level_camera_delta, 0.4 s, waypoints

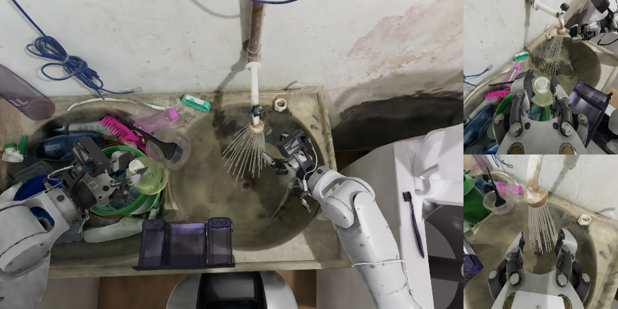R 115 726 246, -63 40 67, 75 8 65, 66. L -211 593 160, 65 42 63, 69 0 -72, 31. Camera 854, 0 96 30, 100 0 0

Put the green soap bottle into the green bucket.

R527529572486529489499 L393508498499466500469
